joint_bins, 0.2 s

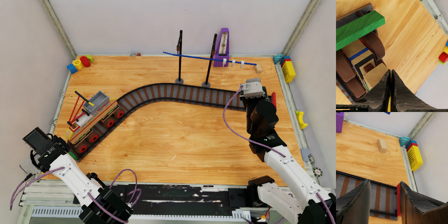R joints 17 52 31 21 26 -26, 339 -296 249, 99 -15 -2, -13 -89 44, 31. L joints 51 42 33 -41 0 -86, 171 462 121, 40 49 -77, 53 56 63, 0. Camera -178 10 953, 51 3 -86, 2 -100 -2

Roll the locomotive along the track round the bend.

129 128 128 128 129 128 88 127 130 123 135 128 127 0
